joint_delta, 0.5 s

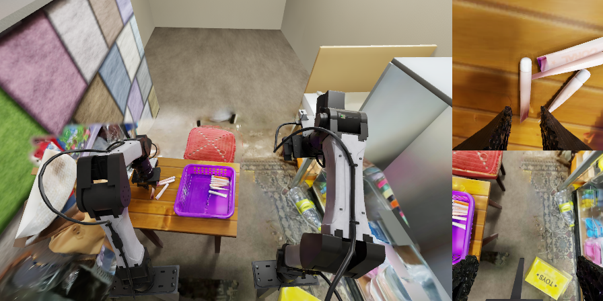R joints -14 78 98 -85 -6 -12, 276 -275 308, 43 0 -90, -1 -100 -1, 94. L joints 5 111 75 -56 -2 1, 338 265 37, -4 3 -100, 6 -100 -3, 29. Camera -125 -19 810, 64 -4 -76, -5 -100 1

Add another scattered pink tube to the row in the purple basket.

L511500489534514534501
